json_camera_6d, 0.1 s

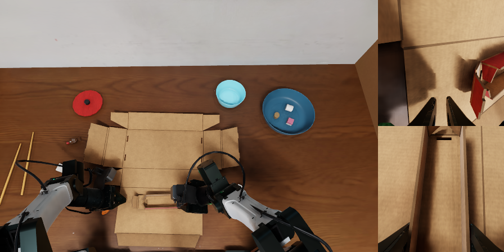R -26 253 843, -71 32 63, -4 -91 42, 47. L -226 252 838, 62 29 73, 78 -28 -55, 9. Camera 896, 1 -41 -91
{"right": {"position": [-0.026, 0.253, 0.843], "rotation": [-0.703, -0.271, -0.658, -0.043, -0.907, 0.419], "gripper": 0.047}, "left": {"position": [-0.226, 0.252, 0.838], "rotation": [-0.046, -0.914, 0.403, 0.783, -0.283, -0.554], "gripper": 0.009}}

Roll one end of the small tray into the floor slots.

{"right": {"position": [-0.026, 0.253, 0.843], "rotation": [-0.703, -0.272, -0.657, -0.041, -0.907, 0.419], "gripper": 0.046}, "left": {"position": [-0.217, 0.263, 0.837], "rotation": [-0.048, -0.904, 0.426, 0.760, -0.310, -0.571], "gripper": 0.008}}
